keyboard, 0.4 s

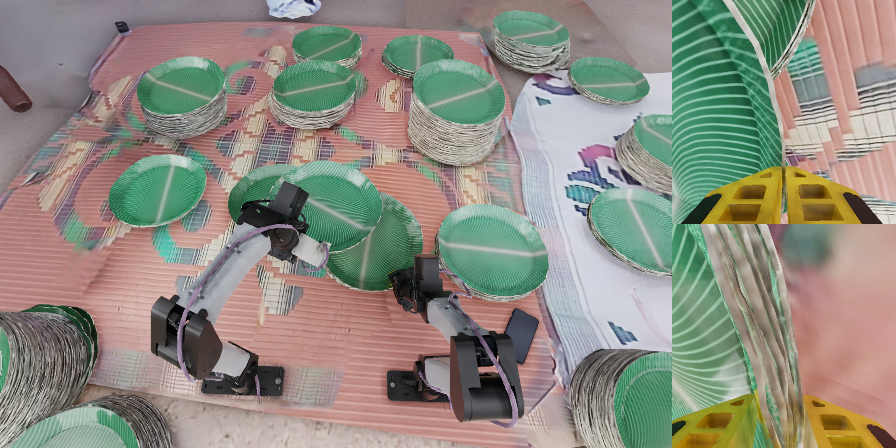R 169 942 445, -32 76 57, 34 65 -68, 23. L -98 787 475, 14 93 35, -42 37 -83, 2. Camera 982, 0 82 57, 100 0 0

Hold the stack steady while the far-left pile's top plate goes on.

R> x1 L> d40 f1 s6 e8 x2
